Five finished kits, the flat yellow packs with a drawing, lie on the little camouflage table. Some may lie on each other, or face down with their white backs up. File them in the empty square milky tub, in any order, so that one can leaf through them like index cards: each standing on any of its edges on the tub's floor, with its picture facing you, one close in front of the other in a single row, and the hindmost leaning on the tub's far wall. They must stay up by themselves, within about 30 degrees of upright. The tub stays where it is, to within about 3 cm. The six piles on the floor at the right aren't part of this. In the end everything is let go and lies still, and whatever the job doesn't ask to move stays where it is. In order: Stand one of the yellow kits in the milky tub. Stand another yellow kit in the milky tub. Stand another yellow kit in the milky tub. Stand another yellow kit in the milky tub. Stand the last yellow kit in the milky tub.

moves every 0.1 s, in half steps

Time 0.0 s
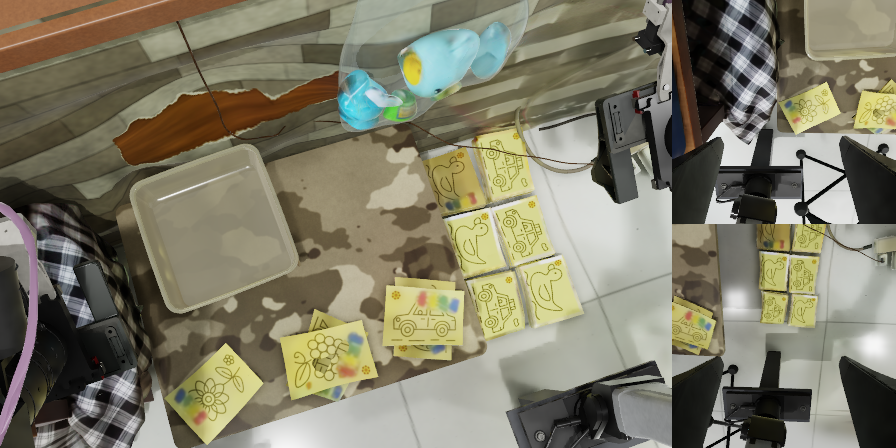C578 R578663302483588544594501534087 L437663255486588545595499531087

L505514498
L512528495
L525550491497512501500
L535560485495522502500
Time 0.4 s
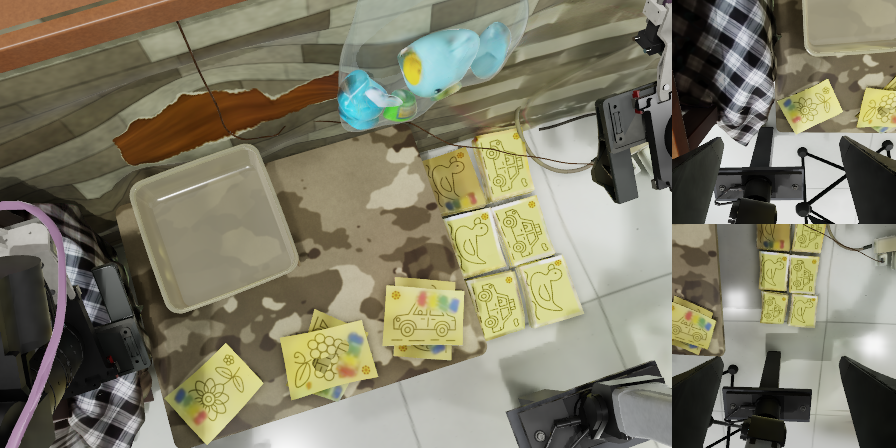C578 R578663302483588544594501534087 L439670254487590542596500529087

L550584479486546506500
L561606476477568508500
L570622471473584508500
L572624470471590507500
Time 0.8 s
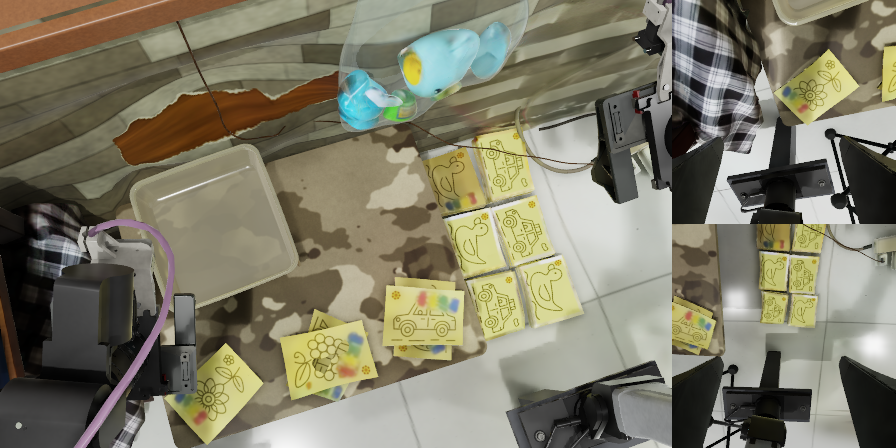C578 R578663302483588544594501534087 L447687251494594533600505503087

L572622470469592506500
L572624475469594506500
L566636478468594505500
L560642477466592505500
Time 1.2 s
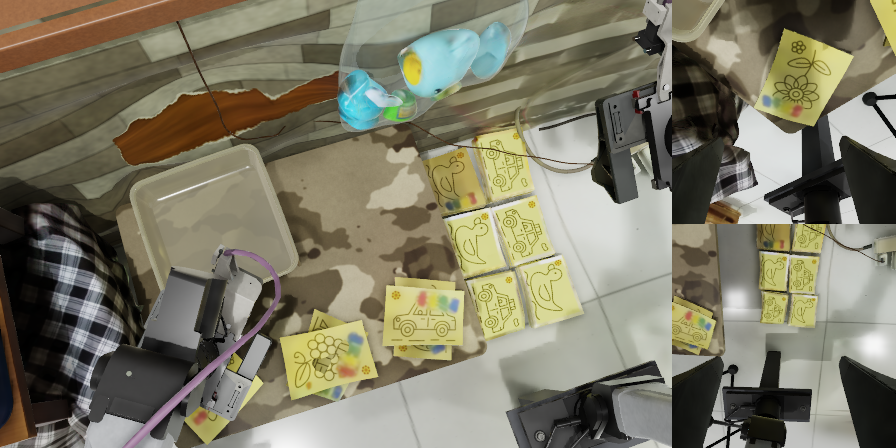C578 R578663302483588544594501534087 L459712246502599514587505452087

L543618480474570502500
L531596485482550500500
L518566491492530498500
L514550496496518498500
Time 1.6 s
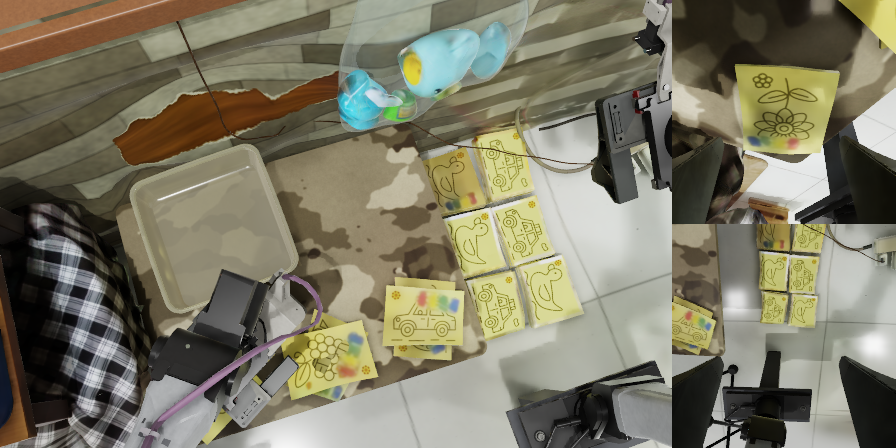C578 R578663302483588544594501534087 L463728244503600504573501432087

L511530497496510498500
L509516496497506496500
L510508498499506497500
L510506498499506497500
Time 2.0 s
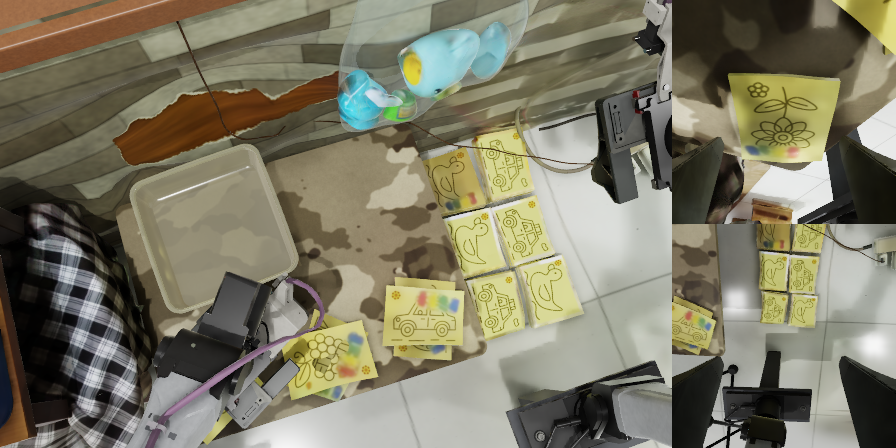C578 R578663302483588544594501534087 L463730244502600503572501431087

L509504500499506497500
L509504500
L507504499
L505504498
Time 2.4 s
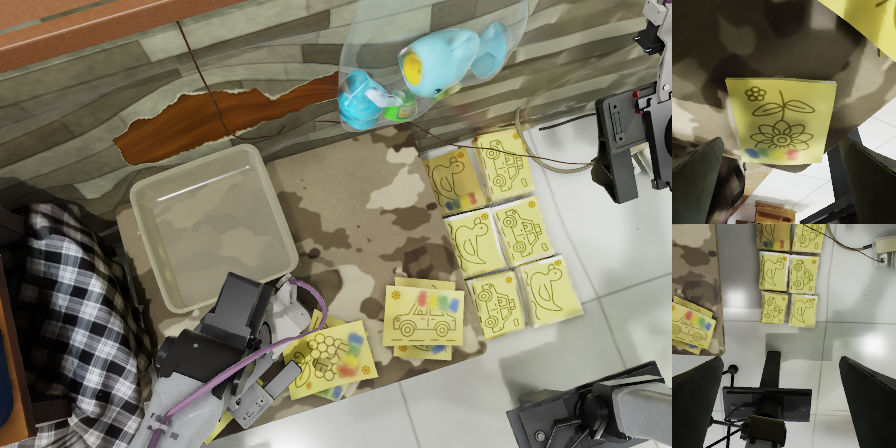C578 R578663302483588544594501534087 L464730244503600503571500430087

L503502499
hold
hold
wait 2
L497514496
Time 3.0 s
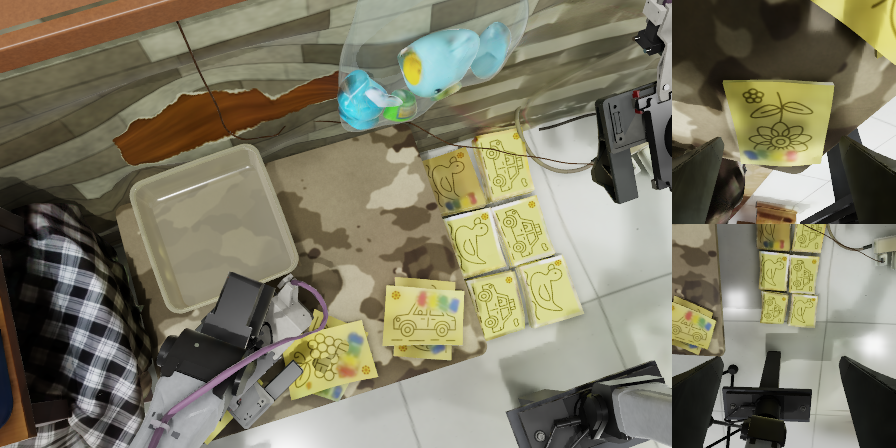C578 R578663302483588544594501534087 L464731244504600503570500429087

L495528493500502500500
L493532492
L496530495
L499522502
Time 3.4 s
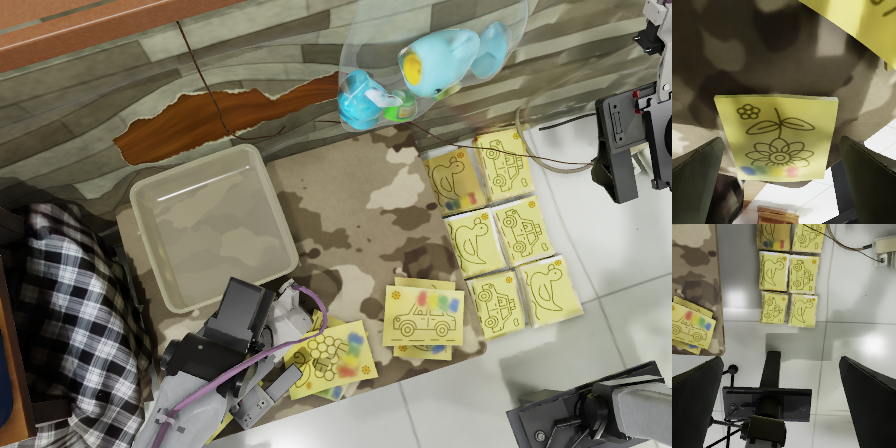C578 R578663302483588544594501534087 L464736243504600503570500428087

L498518504
L499514502
L499514502
L497508501
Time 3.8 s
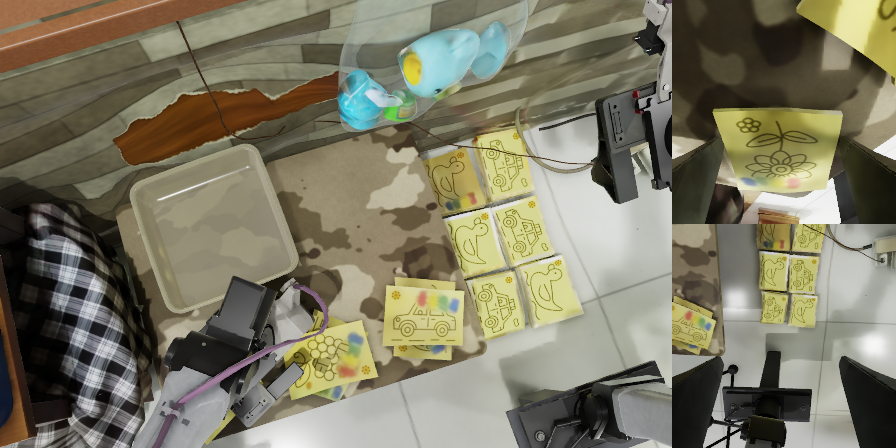C578 R578663302483588544594501534087 L464738244504600503569499428087

L497506501
L497506501
L498506499
L498506499
L497506501
L498506499
L498506499
L496506498
L498506499
L498506499
L496506498
L498506499
L497504501500500500482
L497504501500500500482
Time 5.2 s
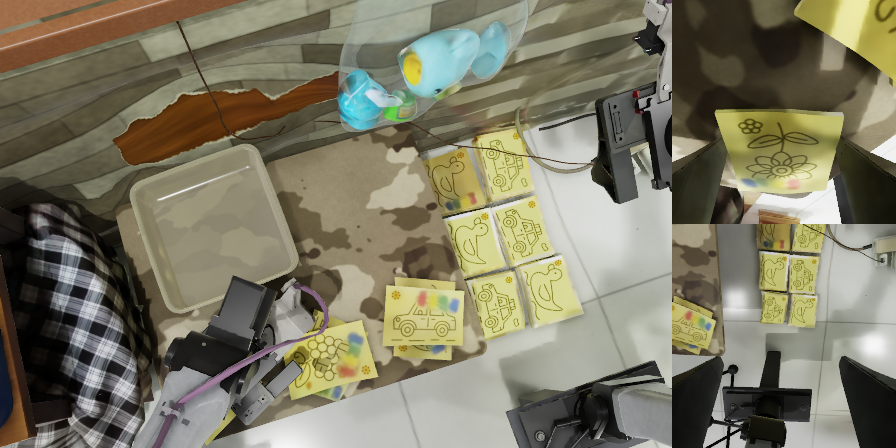C578 R578663302483588544594501534087 L464738244505600503569499428081

L496504500499500502489
L494504499
L494496499
L496488500
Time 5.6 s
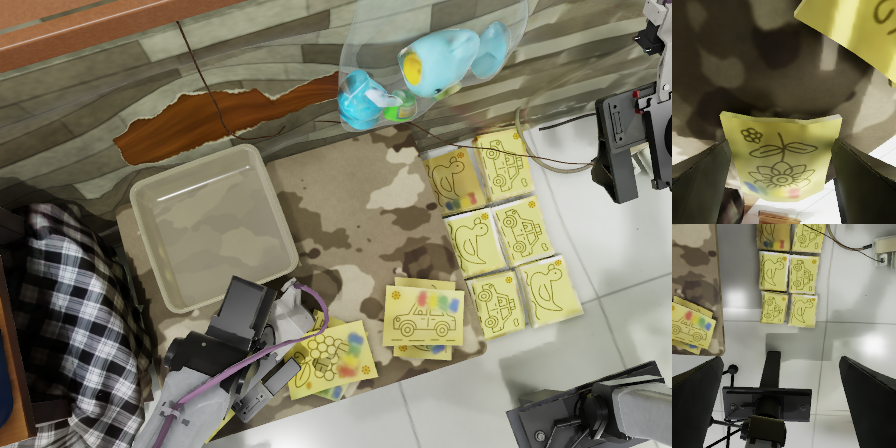C578 R578663302483588544594501534087 L464738244505600503569499428073

L496470498499498502506
L497456501
L505424507513494498500
L513396518525490495500
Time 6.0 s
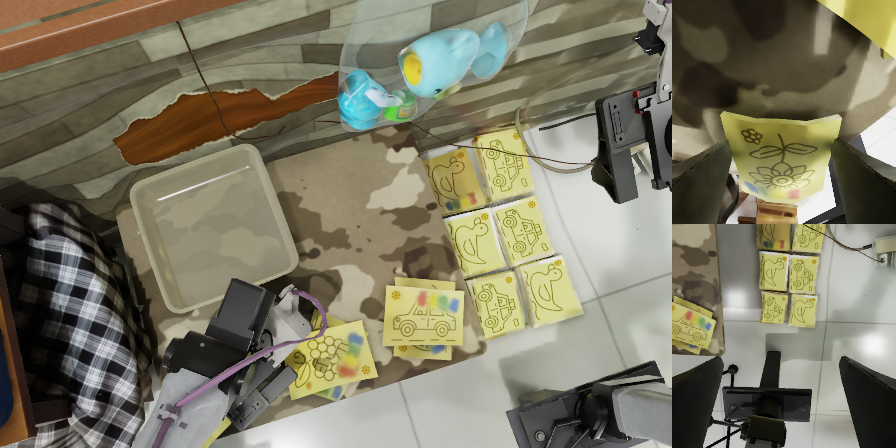C578 R578663302483588544594501534087 L463734240503600499569497428073

L520354517549476490500
L525328518566464487500
L522314514576454486500
L519312515576446484500
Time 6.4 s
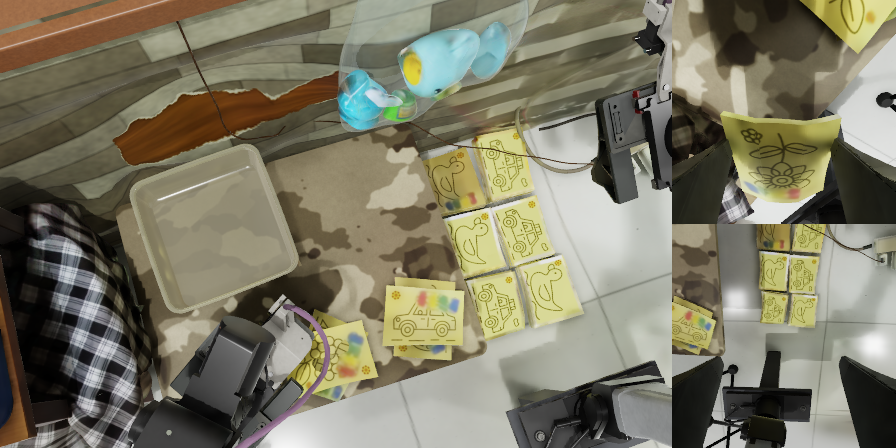C578 R578663302483588544594501534087 L468710240510595530577511437072

L511316531576440484500
L502320547577436482500
L484354589577434482500
L469384622577434482500
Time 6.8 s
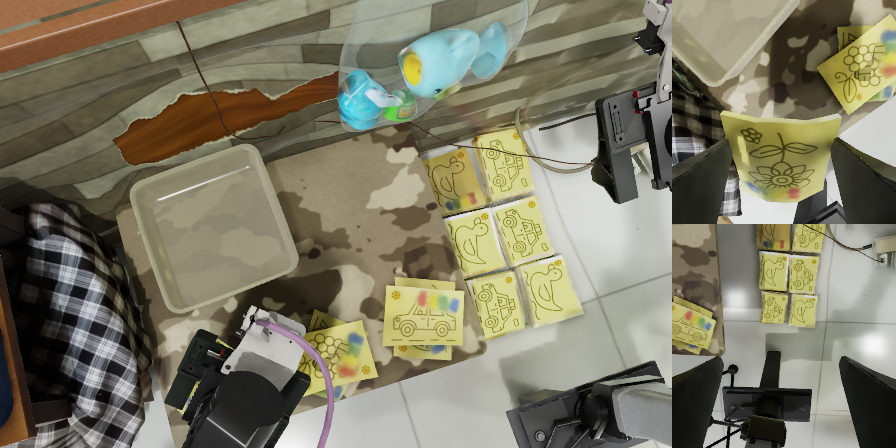C578 R578663302483588544594501534087 L473687250509574567591521465072

L450434632571438486500
L436478625562442490500
L428526602548446494500
L429548587539452496500
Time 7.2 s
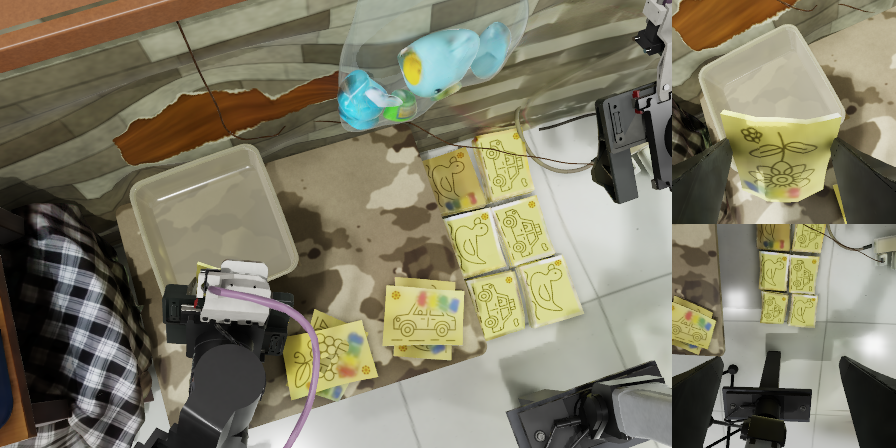C578 R578663302483588544594501534087 L470683274496542591599516496072

L433550575536456496500
L437546571536458496500
L439550563533460497500
L439556560531460496500
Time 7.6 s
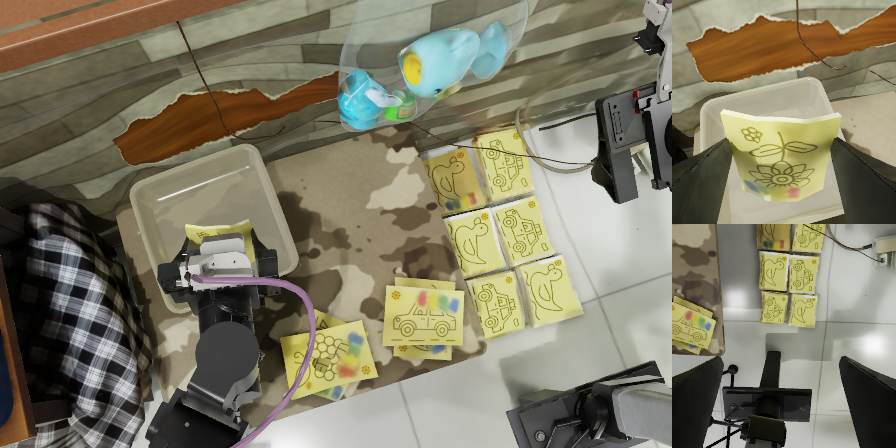C578 R578663302483588544594501534087 L465691288483518597598507516072

L437566564526462498500
L436576570523464499500
L440574561512472502500
L446566551503480504500
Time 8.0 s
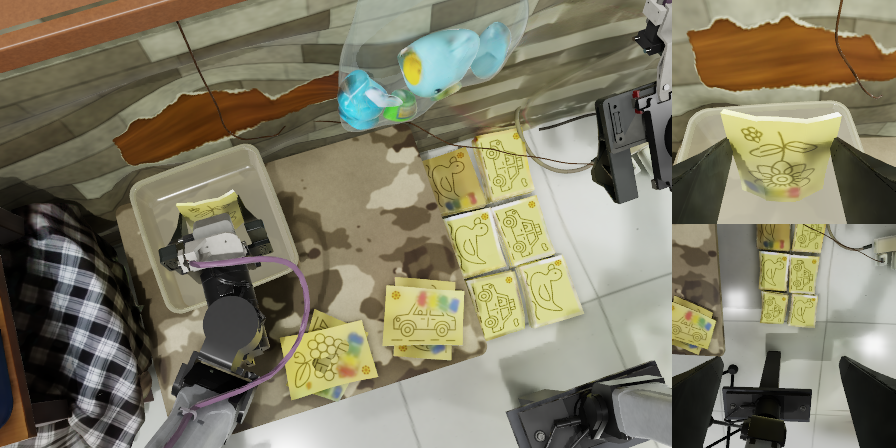C578 R578663302483588544594501534087 L459706299470508595595502530072

L460532542502486501500
L470502543507490499500
L482482534510494498500
L485476524508494498500
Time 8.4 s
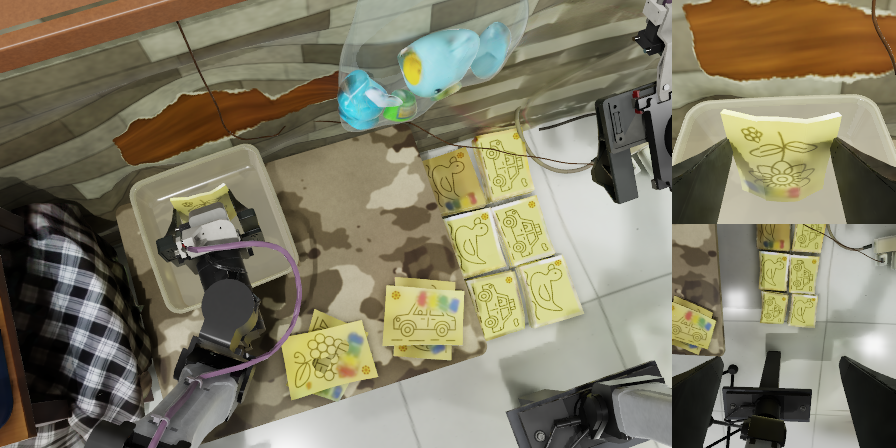C578 R578663302483588544594501534087 L455712303467508594594504533072

L489472517508496498500
L491470518508496498500
L490472515508496498500
L490472515508496498500
L492478511505496498500
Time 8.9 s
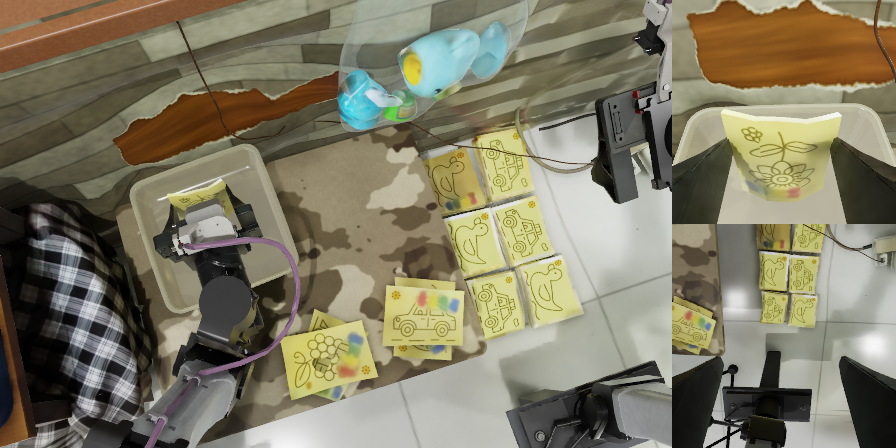C578 R578663302483588544594501534087 L454711304466507594594502534072

L494484508
L496488503
L497494501
L498496499
L498496499
L498496499
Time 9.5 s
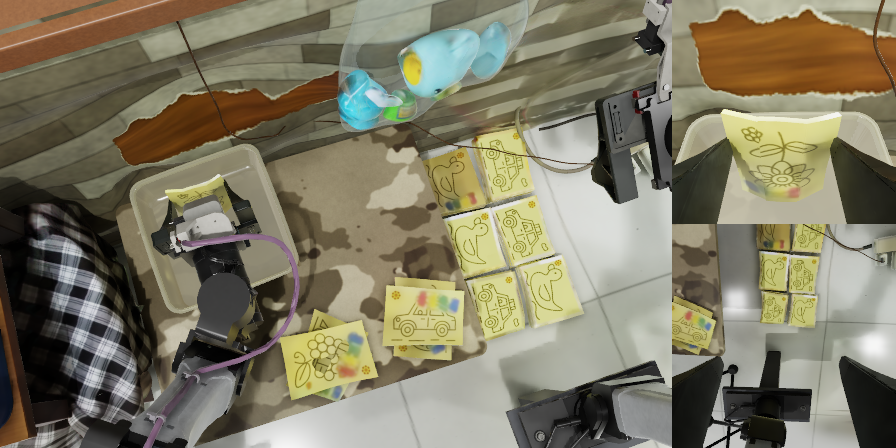C578 R578663302483588544594501534087 L454710305465506594594502535072

L498496499
L500494500
L500494500
L500494500
L500494500
L500494500
L493498517
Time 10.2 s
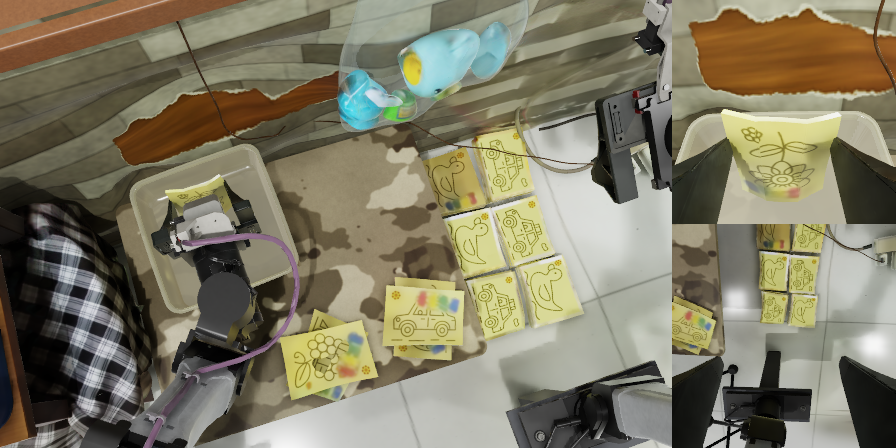C578 R578663302483588544594501534087 L454710305465506594594502535072

L486504535
L482514547
L484538548
L493556539489504503500
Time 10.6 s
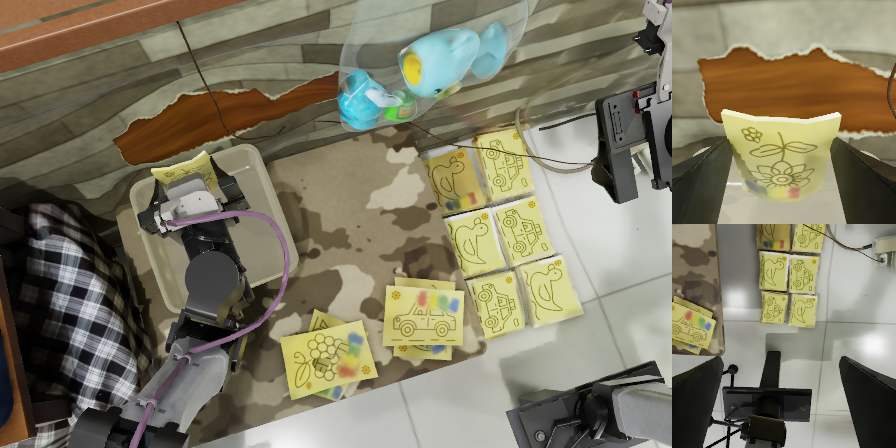C578 R578663302483588544594501534087 L450705312462502593593498538072

L497556530489506503500
L502546522492506502500
L503542515492506502500
L504538509492506502500
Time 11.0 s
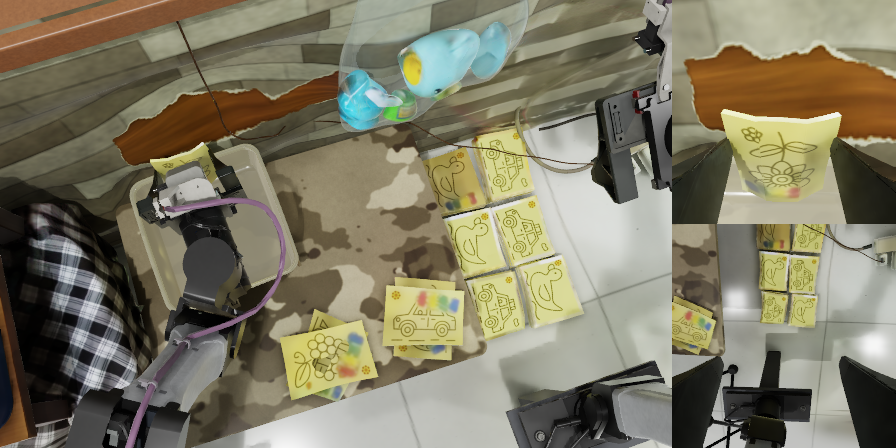C578 R578663302483588544594501534087 L449708316462503593593499538072

L506538506492504502500
L505538503492504502500
L505538503492504502500
L505538503492504502500
L505538503492504502500
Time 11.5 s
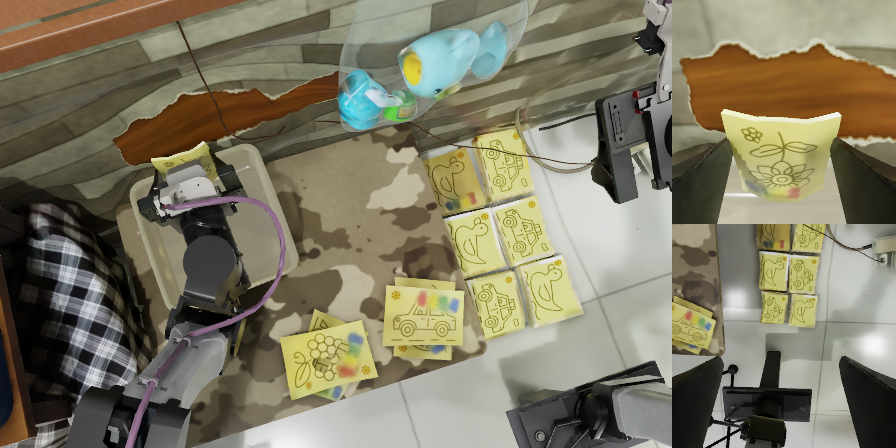C578 R578663302483588544594501534087 L449710316463504593593500537072

L504532500495504502500
L503516499
L503506499
hold
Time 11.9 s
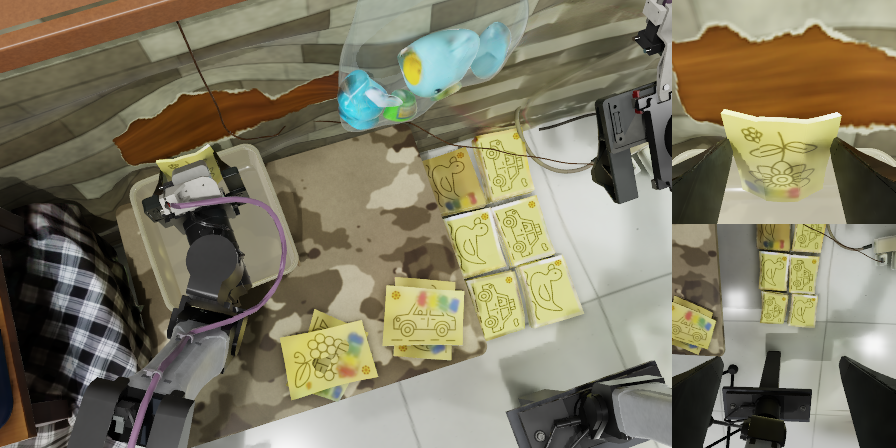C578 R578663302483588544594501534087 L450713317465505593593501535072

hold
L499504497
L499504497
L499504497
L499504497
L499504497
L499504497
L499504497
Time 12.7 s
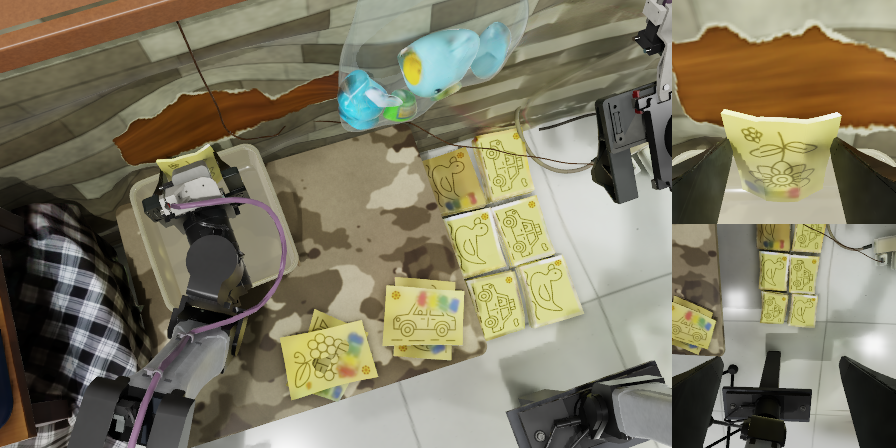C578 R578663302483588544594501534087 L450712317465505593594501535072

L499504497497500501516
L499504497497500501516
L499504497497500501510
hold
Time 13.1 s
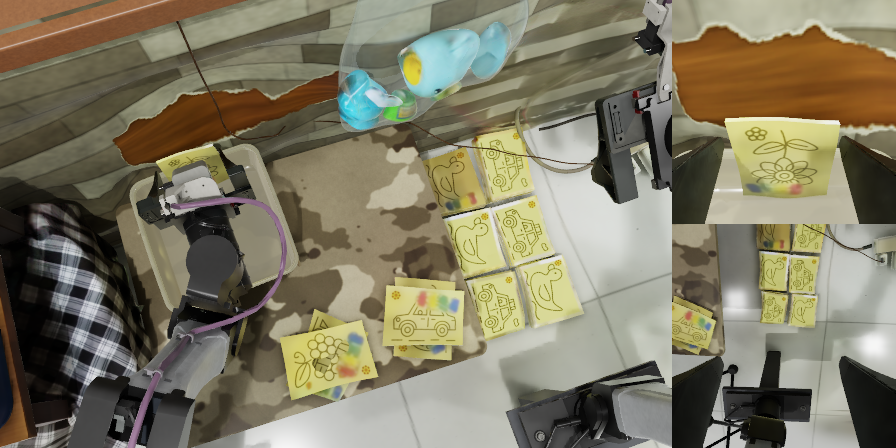C578 R578663302483588544594501534087 L450713317465505593594501535087

L502500492
L507498488
L513490480
L520480475
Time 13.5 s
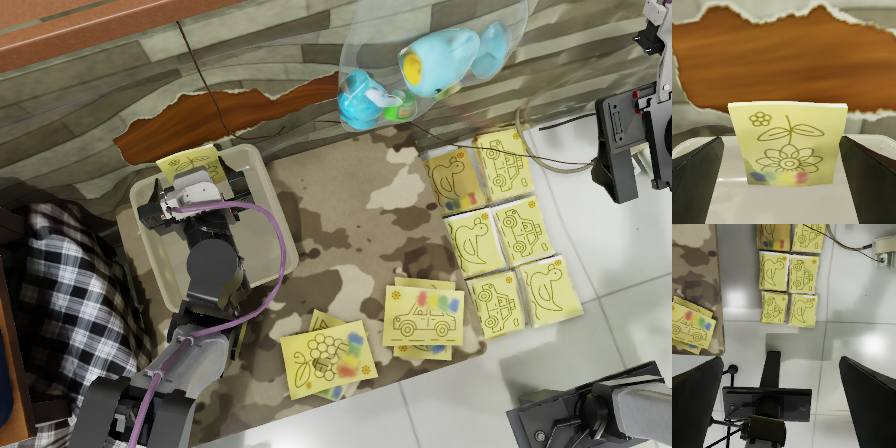C578 R578663302483588544594501534087 L450716314465508593594503535087

L529464459496506503500
L539446448493512505500
L549428433482528513500
L558424424469542520500
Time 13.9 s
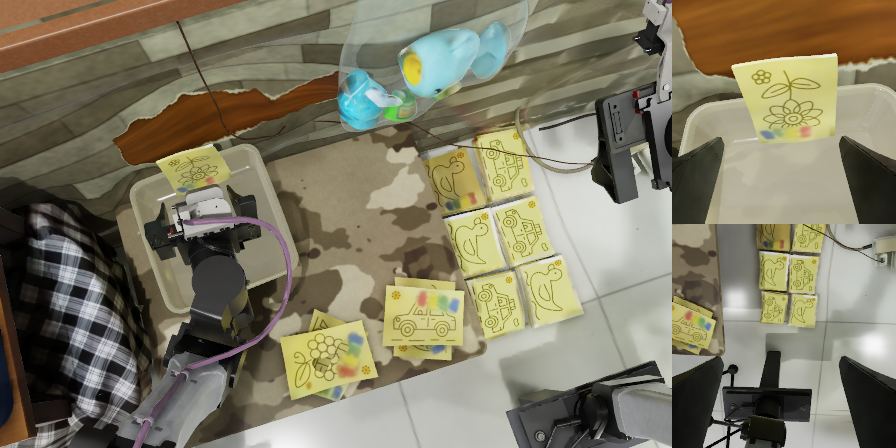C578 R578663302483588544594501534087 L453715303471522593595514527087

L568426423461552522500
L579426429461558522500
L586434432461560522500
L593430441462562521500
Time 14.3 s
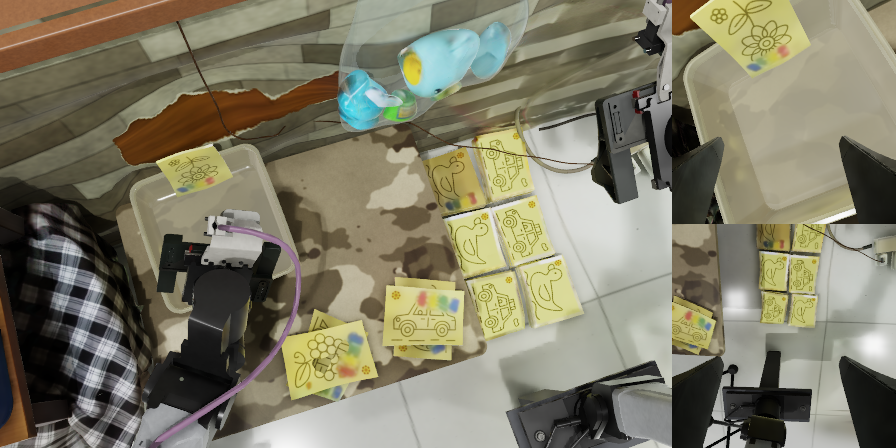C578 R578663302483588544594501534087 L461713286489553584594532491087

L601424447465564520500
L604426449464564517500
L605440447461564518500
L604454444459564517500
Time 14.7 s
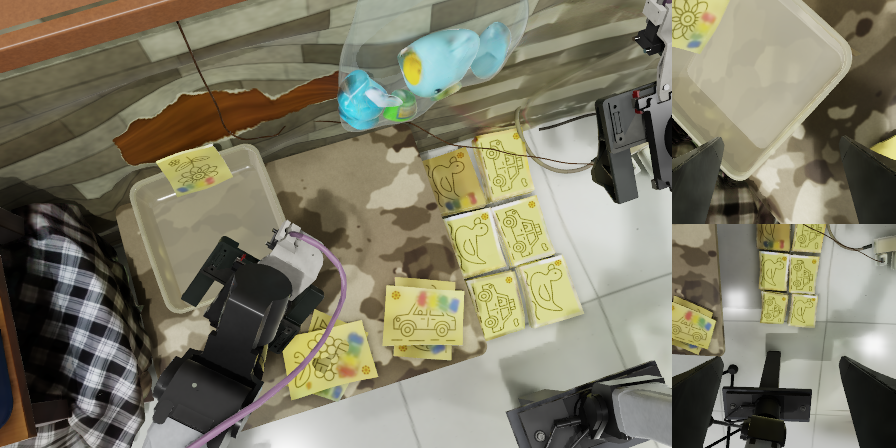C578 R578663302483588544594501534087 L473708273504578563580535451087

L605478447457562518500
L602500443453562520500
L599518446450562521500
L595526449449560520500
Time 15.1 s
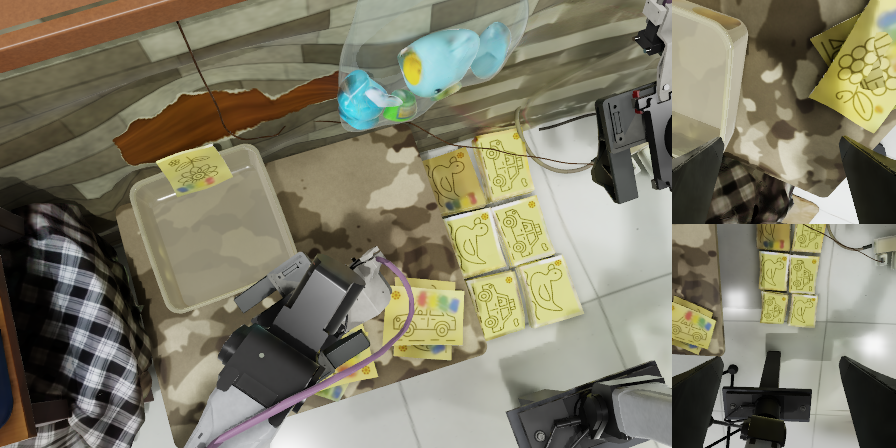C578 R578663302483588544594501534087 L485710262506594534558524422087

L593544452449560518500
L591560453448560518500
L576564463465544511500
L562560476481530501500
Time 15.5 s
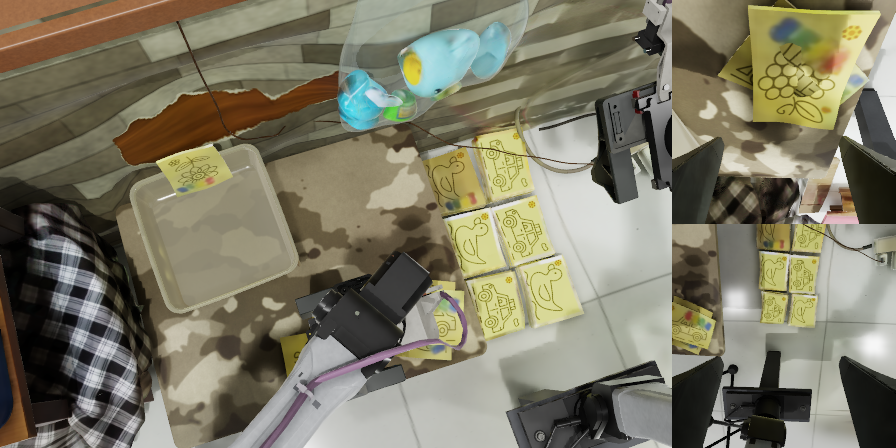C578 R578663302483588544594501534087 L497724253496600500529501404087

L541540488494516494500
L530530495501508494500
L518520491
L513514489
